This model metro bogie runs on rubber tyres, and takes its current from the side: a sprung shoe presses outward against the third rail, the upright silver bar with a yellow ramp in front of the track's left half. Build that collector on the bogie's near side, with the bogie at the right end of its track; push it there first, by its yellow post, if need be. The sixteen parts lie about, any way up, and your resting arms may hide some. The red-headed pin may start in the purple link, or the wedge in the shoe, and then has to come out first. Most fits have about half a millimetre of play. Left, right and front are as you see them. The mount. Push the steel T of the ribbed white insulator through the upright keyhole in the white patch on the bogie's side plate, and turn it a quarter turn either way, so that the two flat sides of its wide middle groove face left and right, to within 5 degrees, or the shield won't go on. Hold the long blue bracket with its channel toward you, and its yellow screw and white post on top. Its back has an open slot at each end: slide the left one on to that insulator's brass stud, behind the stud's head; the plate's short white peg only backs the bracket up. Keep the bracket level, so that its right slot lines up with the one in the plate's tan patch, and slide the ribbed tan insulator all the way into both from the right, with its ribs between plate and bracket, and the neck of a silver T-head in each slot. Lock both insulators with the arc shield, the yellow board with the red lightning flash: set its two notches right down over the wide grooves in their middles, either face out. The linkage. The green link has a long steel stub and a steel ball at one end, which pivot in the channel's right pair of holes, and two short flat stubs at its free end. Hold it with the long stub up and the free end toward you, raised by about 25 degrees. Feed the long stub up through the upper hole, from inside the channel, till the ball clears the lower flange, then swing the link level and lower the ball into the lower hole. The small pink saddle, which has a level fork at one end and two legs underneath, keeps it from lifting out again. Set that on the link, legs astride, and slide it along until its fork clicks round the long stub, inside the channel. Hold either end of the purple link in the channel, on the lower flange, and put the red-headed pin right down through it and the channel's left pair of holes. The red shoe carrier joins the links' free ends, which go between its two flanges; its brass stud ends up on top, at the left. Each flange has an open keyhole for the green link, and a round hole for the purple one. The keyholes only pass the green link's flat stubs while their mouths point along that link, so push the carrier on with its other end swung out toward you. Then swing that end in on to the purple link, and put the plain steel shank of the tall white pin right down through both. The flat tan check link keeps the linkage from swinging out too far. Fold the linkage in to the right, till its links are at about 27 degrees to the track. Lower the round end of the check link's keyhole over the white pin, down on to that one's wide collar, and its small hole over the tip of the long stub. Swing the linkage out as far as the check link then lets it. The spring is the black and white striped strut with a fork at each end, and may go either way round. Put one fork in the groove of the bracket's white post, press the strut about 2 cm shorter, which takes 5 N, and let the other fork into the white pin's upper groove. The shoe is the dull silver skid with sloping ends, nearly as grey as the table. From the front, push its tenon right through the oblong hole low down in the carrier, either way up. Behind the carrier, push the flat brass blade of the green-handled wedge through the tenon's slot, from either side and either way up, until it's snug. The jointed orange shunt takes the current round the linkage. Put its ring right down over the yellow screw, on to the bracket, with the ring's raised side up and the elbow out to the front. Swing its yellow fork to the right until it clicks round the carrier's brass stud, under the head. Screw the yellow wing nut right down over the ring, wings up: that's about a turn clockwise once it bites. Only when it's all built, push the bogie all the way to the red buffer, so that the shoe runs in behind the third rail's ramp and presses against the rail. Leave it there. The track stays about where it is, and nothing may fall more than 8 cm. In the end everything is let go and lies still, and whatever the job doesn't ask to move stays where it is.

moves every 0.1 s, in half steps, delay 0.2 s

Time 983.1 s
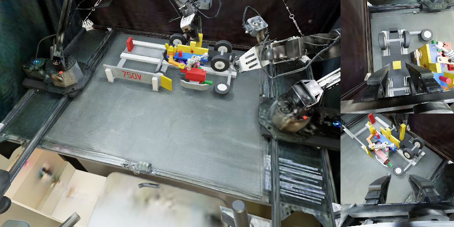C552 R555622396464571561586499552044 L529641458555582486475500403044

L500500508500498497473
L502502504500500500473
L500500506500500500484
L500500503500500500495
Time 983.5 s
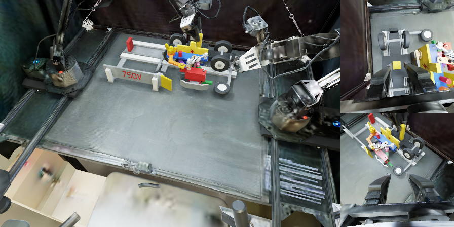C552 R555622396464571561586499552044 L529641459556582486476501403022

L500500503500500500495
L500500500500500500495
L501498501500500500505
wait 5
L486498512
L469496521500498500500
L454496522
L447498521
L444498524
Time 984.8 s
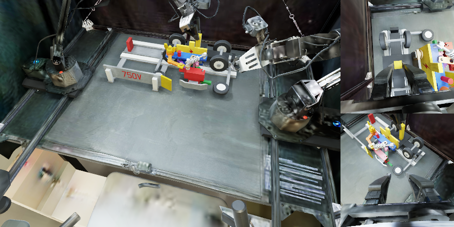C552 R555622396464571561586499552044 L526641459556582486475500403022

L445498523
L443500523
L444498524
L443500523
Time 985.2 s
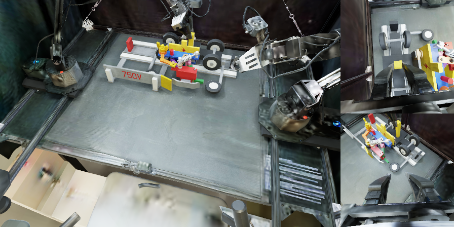C552 R555622396464571561586499552044 L518641462556582486475500403022

L444498524
L443500523
L443502523
L441502524
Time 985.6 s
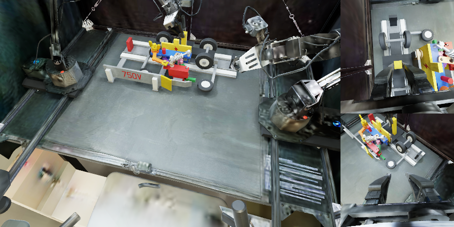C552 R555622396464571561586499552044 L510641464556582486475500403022

L443502523
L440502523
L438502524
L437504523
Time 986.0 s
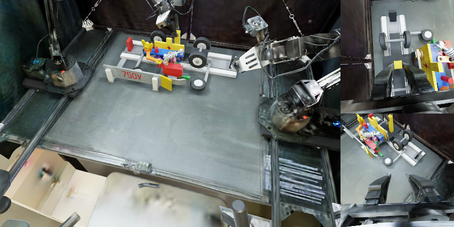C552 R555622396464571561586499552044 L502641465556581486475501403022

L438504524
L440504523
L440506523
L443504523
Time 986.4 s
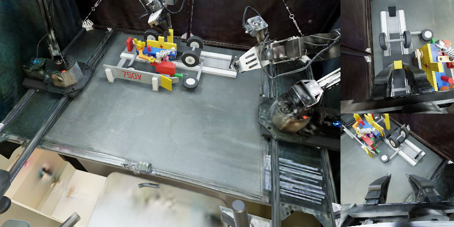C552 R555622396464571561586499552044 L494641468556582486475501403022

L448504520
L454506520
L458504518
L468504516
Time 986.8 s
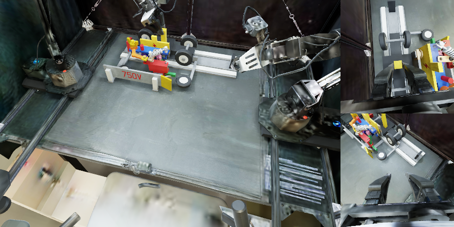C552 R555622396464571561586499552044 L486641469556582486475501403022

L471506513
L473504513
L476504513
L475506515497496503500
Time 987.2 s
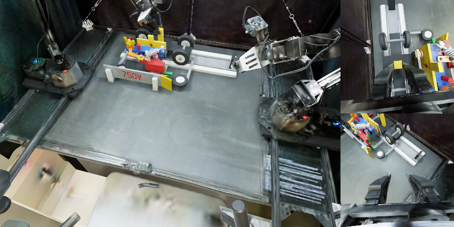C552 R555622396464571561586499552044 L484641470556582486475501403022

L473506513
L476502510
L482496505500498500500
L485498505
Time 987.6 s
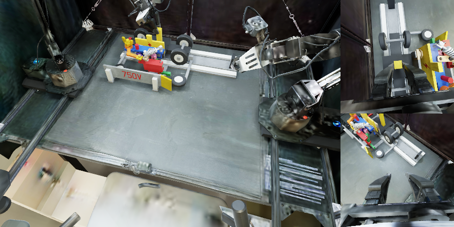C552 R555622396464571561586499552044 L482641470556582485474500403022

L486498503
L486498506
L485498505
L486498506
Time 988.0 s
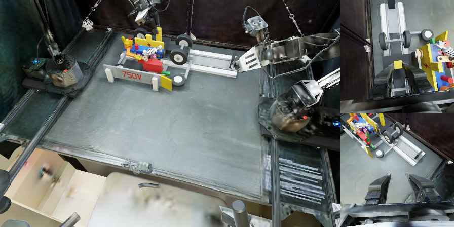C552 R555622396464571561586499552044 L482641470556582486474500403022

L487498505
L486498506
L486498506
L487498505
L486498506
L486498506
L486498506
L487496505
L486500506
L493500502
L500500500500500500500
L497500500500500500521
L497500500500500500521
L499502501500500500513
hold
L499506501
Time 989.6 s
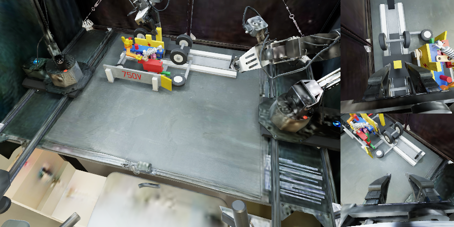C552 R555622396464571561586499552044 L482640470556582486474501403042

L499506501
hold
L490490513500496500500
L481476523
L471462525
L468452522
L471456513
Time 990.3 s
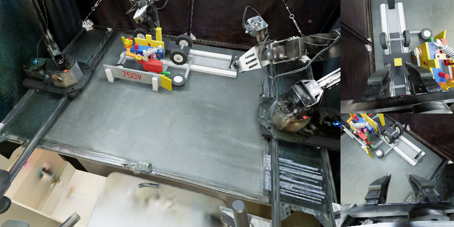C552 R555622396464571561586499552044 L479637472556582486474501403042

L476462510
L487482502
L498494496
L504504490499500501500
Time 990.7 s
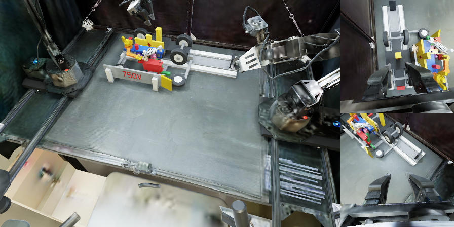C552 R555622396464571561585499552044 L474630474556582487475501403042

L503508491
L503508491
L503508494
L501508496
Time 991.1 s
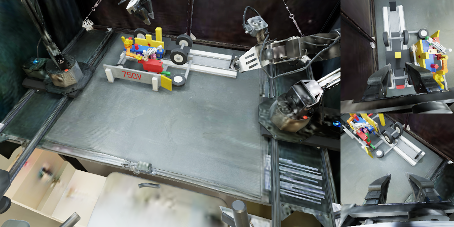C552 R555622396464571561585499552044 L474629473556582487475502403042

L501508496
L503506494
L501508496
L503508494
L503506494
L503508494
L501508496
L503508494
L503508494
L503506494
L502504469497502503500
L503500445494504506500
L502480408497506506500
L503462384499508507500
L495450371502508507500
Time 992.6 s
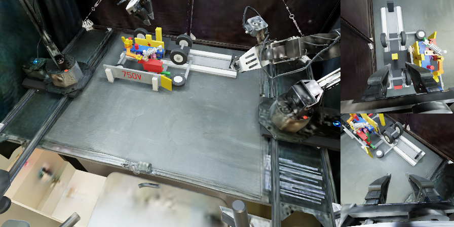C552 R555622396464571561585499552044 L475627466555583486474500403042

L487450372503508506500
L476448375503506503500
L469452379503506503500
L456452384501504501500
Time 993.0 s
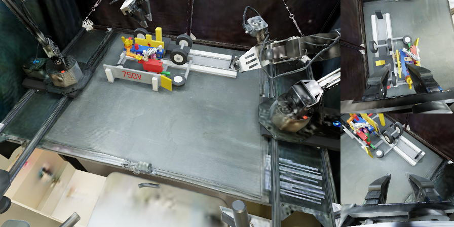C552 R555622396464571561585499552044 L473615444553583486471502404042

L451452387501502499500
L441450394501500496500
L434452401500500494500
L423452413496498490500
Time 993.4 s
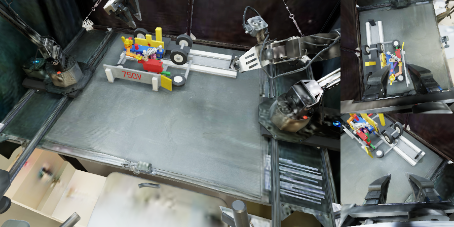C552 R555622396464571561585499552044 L464602424557581487472504404042

L417454421493496487500
L432468441493498490500
L447478457494498494500
L473488482496498496500
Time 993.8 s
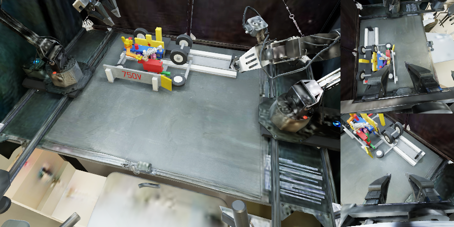C552 R555622396464571561585499552044 L449590409565574483474501403042

L490490493498500496500
L504502501
L511512500
L514516497
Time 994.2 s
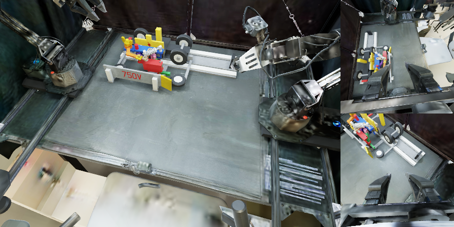C552 R555622396464571561585499552044 L444585407570569482474500403042

L513516498503498506500
L514516500503498506500
L514516497503500506500
L515516495503500506500
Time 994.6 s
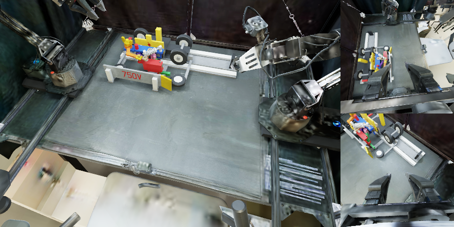C552 R555622396464571561585499552044 L444585408570569483476500403042

L514516497
L514516494
L513516495500502506500
L513516495502502507500
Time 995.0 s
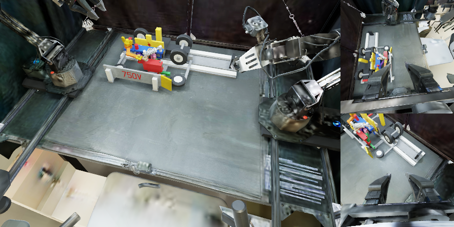C552 R555622396464571561585499552044 L444585408570569483476501403042

L514516497502500507500
L514518497503500506500
L516516498
L516516498
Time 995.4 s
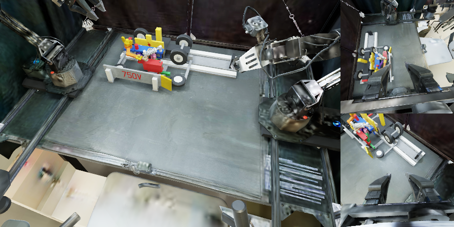C552 R555622396464571561585499552044 L444585407570569482475500403042

L516518498502498507500
L514516497502498507500
L514516497
L514516497
L515516495
L515516495
L515516495
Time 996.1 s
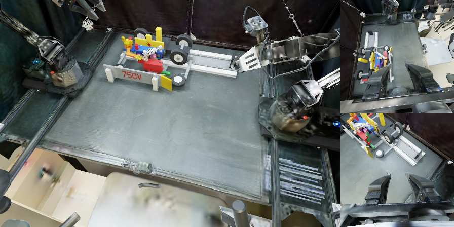C552 R555622396464571561585499552044 L443585408570569483476500403042

L515514495
L515514495
L515516495
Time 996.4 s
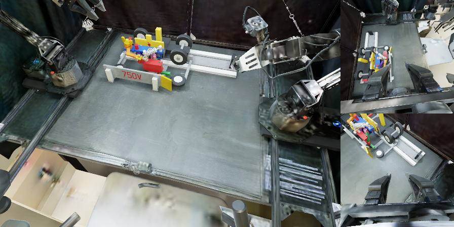C552 R555622396464571561585499552044 L443585408570569483476500403042

done
